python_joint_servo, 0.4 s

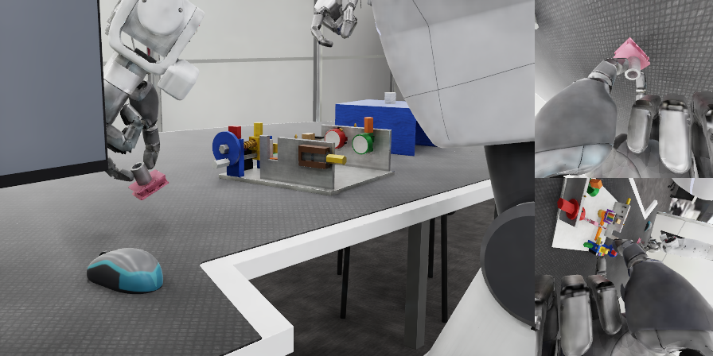R joints 126 -49 -44 77 -50 42 14, 460 -213 266, -51 41 -75, -85 -16 50, 26, tips -51 -79 195, -48 -112 195, -28 -79 94, -8 -80 88, 11 -86 81. L joints 136 -21 -112 110 26 -19 1, 349 389 81, -4 -43 -90, 22 88 -43, 19, tips -47 85 188, -47 115 190, -26 85 90, -5 87 85, 13 92 75. Camera -397 926 251, 67 -72 -20, -73 -68 0
right.servo_j([2.206, -0.853, -0.773, 1.348, -0.870, 0.737, 0.246])
right.gripper.move(0.026)
right.move_thumb(-0.051, -0.079, 0.195)
right.move_index(-0.048, -0.112, 0.195)
right.move_middle(-0.028, -0.079, 0.094)
right.move_ring(-0.008, -0.080, 0.088)
right.move_little(0.011, -0.086, 0.081)
left.servo_j([2.369, -0.371, -1.955, 1.920, 0.454, -0.333, 0.010])
left.gripper.move(0.019)
left.move_thumb(-0.047, 0.085, 0.188)
left.move_index(-0.047, 0.115, 0.190)
left.move_middle(-0.026, 0.085, 0.090)
left.move_ring(-0.005, 0.087, 0.085)
left.move_little(0.013, 0.092, 0.075)

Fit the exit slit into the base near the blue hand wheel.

right.gripper.move(0.028)
right.move_thumb(-0.051, -0.080, 0.195)
left.servo_j([2.393, -0.386, -1.925, 1.924, 0.475, -0.271, -0.003])
left.gripper.move(0.002)
left.move_thumb(-0.047, 0.084, 0.189)
